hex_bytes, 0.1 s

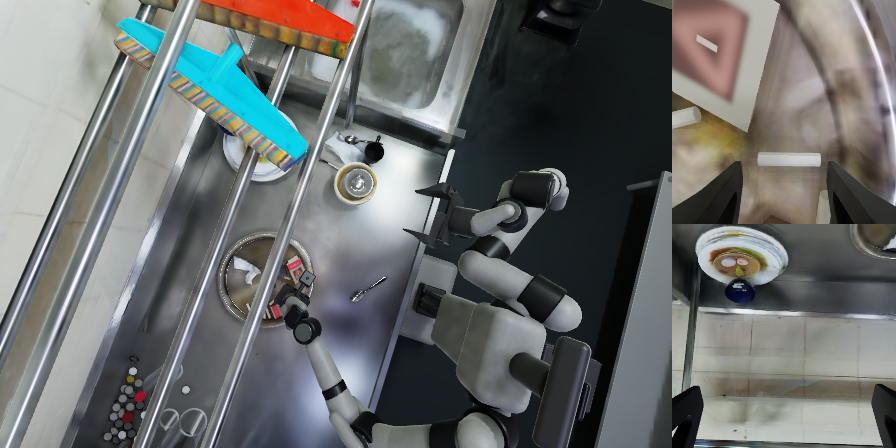R 180 678 86, -75 61 27, -32 3 -95, 89. L -140 1064 -154, -2 99 12, 83 9 -55, 43. Camera 1081, 0 100 8, 100 0 0

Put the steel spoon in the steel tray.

800800800800800800032800800800800800800829
